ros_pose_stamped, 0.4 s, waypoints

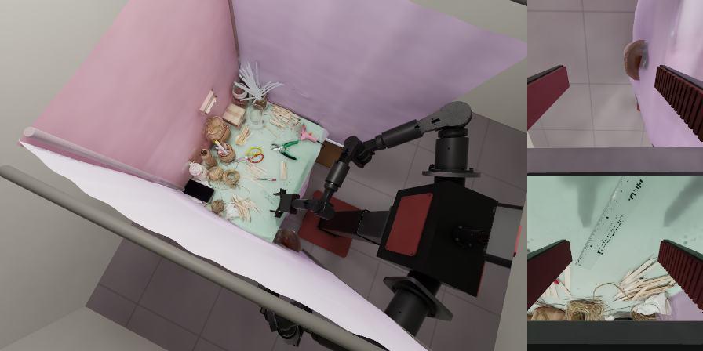R 504 114 42, 43 11 -90, -21 98 2, 86. L 368 478 180, -1 1 -100, 2 -100 -1, 86. Camera 531 206 1232, 7 -18 -98, -91 -42 1
right_pose: {position: {x: 0.5037, y: 0.1135, z: 0.0419}, orientation: {x: -0.101, y: 0.969, z: 0.032, w: 0.225}}
right_gripper: {position: 0.0856}
left_pose: {position: {x: 0.3679, y: 0.4782, z: 0.1803}, orientation: {x: -1.000, y: -0.008, z: 0.006, w: 0.006}}
left_gripper: {position: 0.0856}

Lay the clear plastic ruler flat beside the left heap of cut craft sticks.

right_pose: {position: {x: 0.5002, y: 0.1131, z: 0.0343}, orientation: {x: -0.102, y: 0.968, z: 0.030, w: 0.227}}
left_pose: {position: {x: 0.3689, y: 0.4760, z: 0.1807}, orientation: {x: -1.000, y: -0.006, z: 0.006, w: 0.006}}
